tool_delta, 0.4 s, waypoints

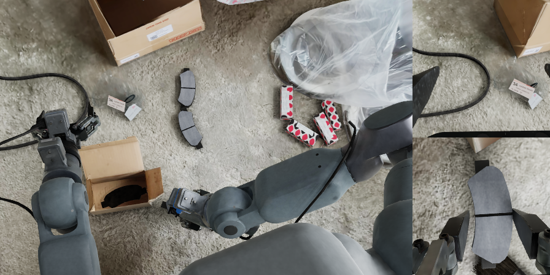R -51 1387 128, -33 94 11, 33 1 94, 46. L -313 1220 342, -15 59 80, 98 -2 19, 101. Camera 1445, 0 98 22, 100 0 0

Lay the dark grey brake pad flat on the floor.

R506465530506500483455
